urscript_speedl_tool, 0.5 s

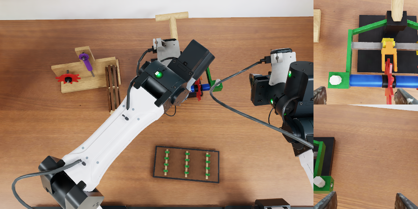R 262 612 323, -8 60 80, 99 -1 10, 46. L 9 618 331, -9 80 60, 99 2 12, 55. Camera 881, -2 93 37, 100 2 0

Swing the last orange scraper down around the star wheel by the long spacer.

speedl(in_tool([0.000, 0.000, 0.000, 0.00, 0.00, 0.00]), a=5) # right
rq_move(126) # right
speedl(in_tool([-0.001, -0.001, 0.000, 0.00, 0.00, 0.00]), a=5) # left
rq_move(102) # left
